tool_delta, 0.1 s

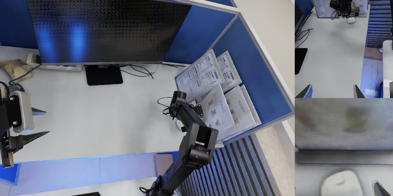R 477 799 405, 74 66 14, 16 3 -99, 87. L -122 463 172, 78 49 40, 37 16 -92, 45. Camera 878, 25 82 51, 96 -30 0

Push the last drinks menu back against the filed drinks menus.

R498508502497501497501 L500500500500500500501
